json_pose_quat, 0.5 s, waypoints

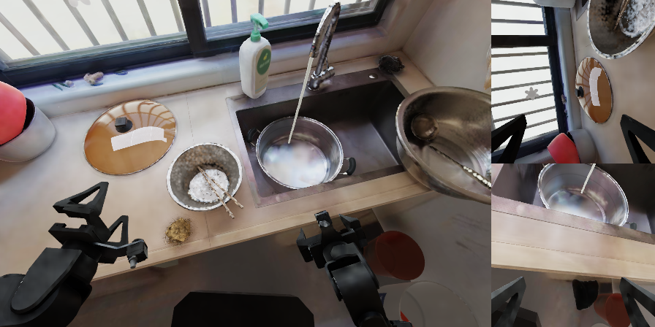R 377 -211 242, 75 5 -66, 32 -90 29, 99. L 366 238 405, 93 -2 -36, -36 1 -93, 99. Camera 247 -35 811, 47 4 -88, 4 -100 -2
{"right": {"position": [0.377, -0.211, 0.242], "rotation": [0.067, 0.888, 0.209, 0.405], "gripper": 0.099}, "left": {"position": [0.366, 0.238, 0.405], "rotation": [0.395, -0.576, 0.590, -0.406], "gripper": 0.099}}

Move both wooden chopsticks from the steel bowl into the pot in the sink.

{"right": {"position": [0.373, -0.170, 0.356], "rotation": [0.057, 0.918, 0.280, 0.275], "gripper": 0.063}}
